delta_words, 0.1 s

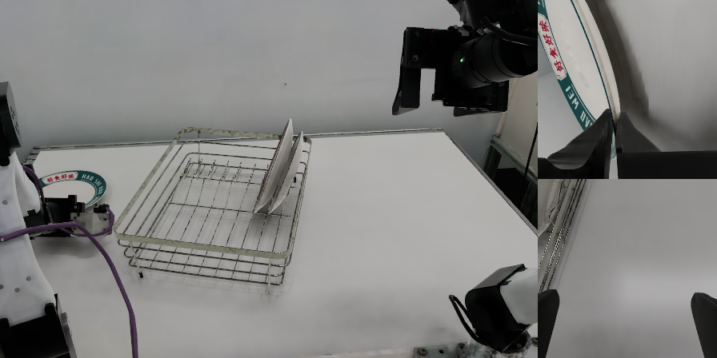R 236 282 639, -15 51 85, 99 10 12, 89. L -444 599 786, 1 57 82, 1 82 -57, 4. Camera 620, 0 54 84, 100 -1 0

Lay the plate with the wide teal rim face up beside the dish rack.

R right 0 L right 5 down 8 near 6 tipnear 1 cw 1 close 4
